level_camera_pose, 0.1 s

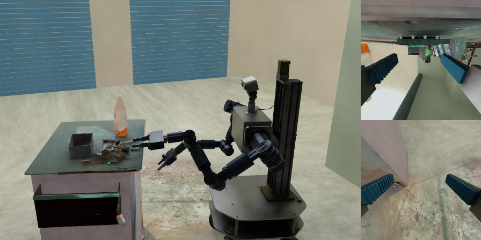R -163 1270 2439, -75 66 -6, -4 4 100, 92. L -249 783 1780, -99 12 -8, 8 0 -100, 76. Base. Camera 820, 0 34 94, 100 0 0
R459817860425566494496504600092 L438696695401512492508500400076 B500500500

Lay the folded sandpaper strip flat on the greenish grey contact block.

L438693695401515492508500400076
